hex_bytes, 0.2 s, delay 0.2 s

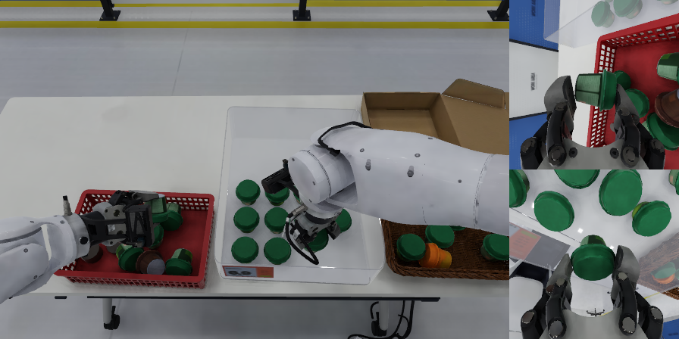R 106 666 304, 0 100 0, 84 0 54, 60. L -212 630 349, 62 51 60, 6 72 -69, 55. Camera 773, -1 82 57, 100 2 0

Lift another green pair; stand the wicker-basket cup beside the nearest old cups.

80080380580080080097E8477F98077FA7F1743A14
